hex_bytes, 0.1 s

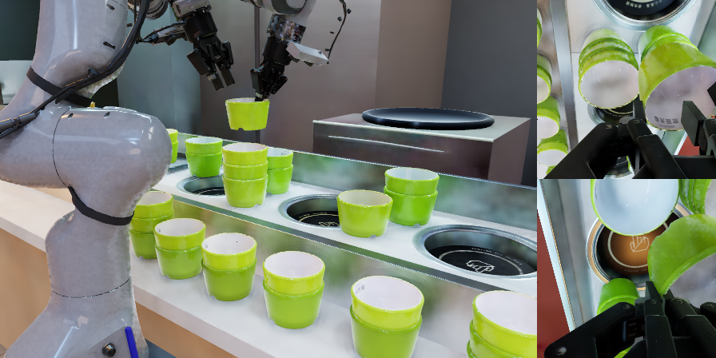R -23 118 1176, -35 93 10, -61 -15 -78, 6. L -109 63 1112, 39 92 -5, 54 -18 82, 40. Camera 345, 0 27 96, 100 0 0

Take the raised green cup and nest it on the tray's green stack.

7F68028038087FD7F5FFF7F980080180280F8028C8
